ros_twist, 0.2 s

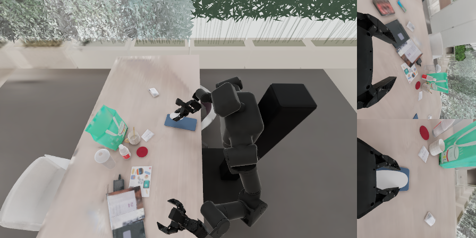R 355 -290 74, 65 -6 -76, -9 -100 0, 60. L 377 434 206, 75 -33 -57, -41 -91 -1, 108. Camera 280 528 1220, 3 -57 -82, -100 -5 0

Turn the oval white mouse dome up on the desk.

right_twist: {linear: {x: 0.009, y: -0.003, z: 0.107}, angular: {x: 0.00, y: -0.03, z: -0.01}}
right_gripper: {position: 0.019}
left_twist: {linear: {x: 0.000, y: 0.000, z: 0.000}, angular: {x: 0.00, y: 0.00, z: 0.00}}
left_gripper: {position: 0.108}
